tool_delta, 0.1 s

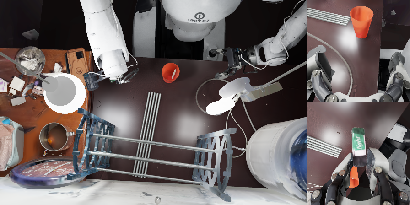R -153 1205 301, -8 100 3, -32 -6 95, 23. L 252 1235 352, -93 36 -12, -13 0 99, 102. Camera 1333, 0 99 15, 100 0 0

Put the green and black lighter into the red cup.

R434484494500486489487 L500500500500500500501
